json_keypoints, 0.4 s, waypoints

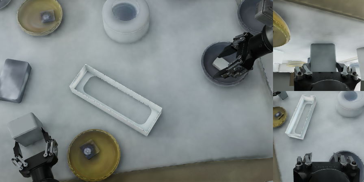R 442 -200 163, 12 46 -88, 89 -45 -11, 59. L 380 310 58, 87 25 -42, -28 96 0, 70. Camera 104 74 1011, 34 -6 -94, -18 -98 0
{"right": {"points": [428.0, -255.2, 268.2, 407.3, -181.8, 167.3, 477.6, -217.4, 158.2]}, "left": {"points": [275.1, 279.8, 108.8, 366.9, 353.6, 58.4, 392.2, 266.8, 58.4]}}

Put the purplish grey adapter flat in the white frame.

{"right": {"points": [412.6, -270.3, 278.4, 396.5, -208.1, 169.5, 469.4, -240.9, 169.3]}, "left": {"points": [275.0, 279.8, 108.7, 368.6, 348.0, 58.4, 390.5, 272.4, 58.3]}}
